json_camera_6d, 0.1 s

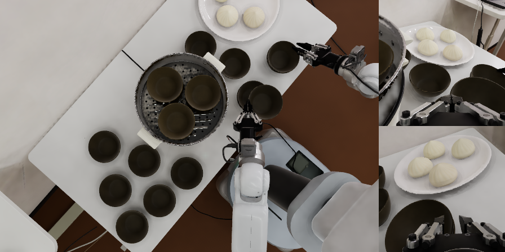R 397 -295 1146, -62 -50 60, 75 -59 29, 27. L 198 -82 1043, 12 -80 59, 98 0 -21, 3. Camera 1201, 0 -6 -100
{"right": {"position": [0.397, -0.295, 1.146], "rotation": [-0.213, -0.630, -0.747, 0.751, -0.594, 0.287], "gripper": 0.027}, "left": {"position": [0.198, -0.082, 1.043], "rotation": [-0.166, -0.601, -0.782, 0.979, -0.003, -0.206], "gripper": 0.003}}

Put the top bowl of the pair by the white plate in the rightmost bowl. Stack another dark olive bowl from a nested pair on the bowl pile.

{"right": {"position": [0.416, -0.285, 1.131], "rotation": [-0.215, -0.630, -0.746, 0.751, -0.595, 0.286], "gripper": 0.028}, "left": {"position": [0.227, -0.139, 1.046], "rotation": [-0.146, -0.614, -0.776, 0.978, 0.030, -0.208], "gripper": 0.000}}
